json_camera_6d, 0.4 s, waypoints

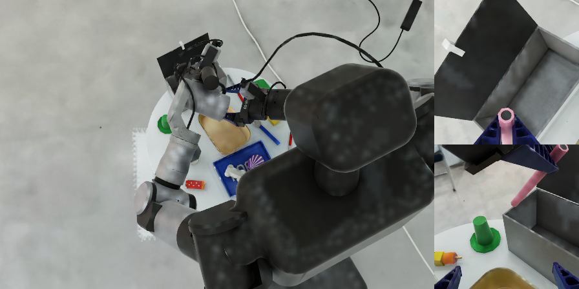R 12 -127 1302, -91 -10 40, 25 -90 35, 77. L -69 -210 1284, -8 -41 91, 86 42 27, 11. Camera 1377, 0 -28 -96
{"right": {"position": [0.012, -0.127, 1.302], "rotation": [-0.321, -0.420, -0.849, 0.252, -0.902, 0.351], "gripper": 0.077}, "left": {"position": [-0.069, -0.210, 1.284], "rotation": [0.497, -0.807, -0.319, 0.864, 0.425, 0.271], "gripper": 0.011}}

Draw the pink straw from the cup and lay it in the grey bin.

{"right": {"position": [0.027, -0.092, 1.297], "rotation": [-0.331, -0.398, -0.856, 0.164, -0.917, 0.364], "gripper": 0.078}, "left": {"position": [-0.069, -0.240, 1.324], "rotation": [0.596, -0.780, -0.190, 0.791, 0.530, 0.307], "gripper": 0.000}}
